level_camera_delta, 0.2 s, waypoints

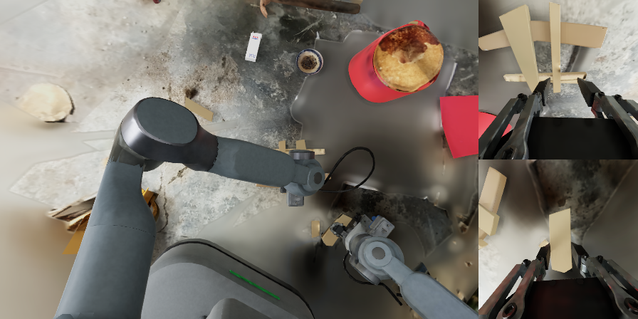R 329 943 -191, 0 100 0, 77 0 -64, 39. L 142 931 38, -1 99 15, -100 -1 -3, 52. Camera 1011, 0 100 5, 100 0 0

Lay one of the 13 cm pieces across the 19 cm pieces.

R501499500500500500461 L488502513500493500501
